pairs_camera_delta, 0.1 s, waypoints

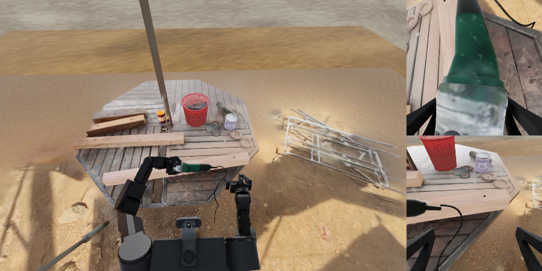R 202 257 1062, -2 -47 88, 100 -1 2, 99. L -154 213 1183, 68 29 67, -4 93 -36, 70. Camera 1243, 0 -64 -77

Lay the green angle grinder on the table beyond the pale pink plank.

R: position x=+0 y=+0 z=+0 rotation rx=+0.1 ry=+0.0 rz=+0.1 grip=-1 | L: position x=+22 y=-51 z=+28 rotation rx=+5.5 ry=-1.9 rz=-3.3 grip=-41
